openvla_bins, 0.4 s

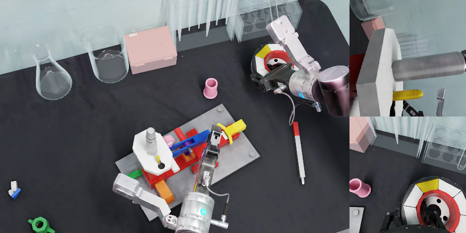R 205 -100 1185, -40 -22 89, 83 -50 25, 37. L 76 41 1013, 23 -81 54, 17 -51 -84, 28. Camera 1089, 0 -44 -90

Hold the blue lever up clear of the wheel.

128 128 128 128 128 128 0 118 157 161 127 127 128 101
